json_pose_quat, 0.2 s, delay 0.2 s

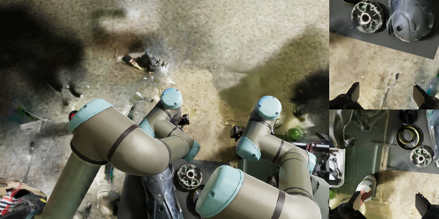R 520 -263 374, -1 0 -100, -11 99 0, 87. L 579 35 214, -1 0 -100, -26 96 0, 87. Camera 60 -14 1724, 37 5 -93, 14 -99 0
{"right": {"position": [0.520, -0.263, 0.374], "rotation": [0.004, 0.057, -0.998, 0.000], "gripper": 0.087}, "left": {"position": [0.579, 0.035, 0.214], "rotation": [0.003, 0.133, -0.991, 0.002], "gripper": 0.087}}

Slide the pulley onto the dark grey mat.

{"done": true}
